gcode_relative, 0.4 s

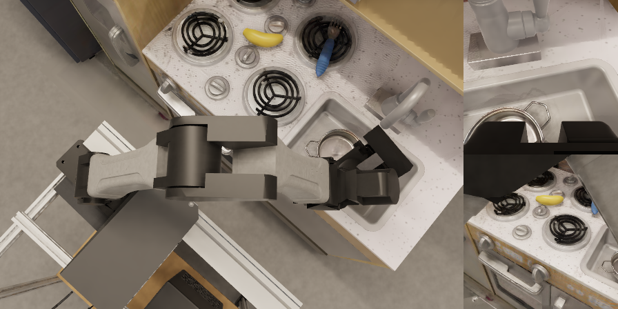R 364 -338 40, 71 -12 -69, -18 -98 -2, 6. Camera 96 -237 884, 14 13 -98, 67 -74 0

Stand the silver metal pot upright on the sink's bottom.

G91 G1 X0.2 Y0.2 Z-9.0 A0.0 B-0.4 C-0.1 S0.0
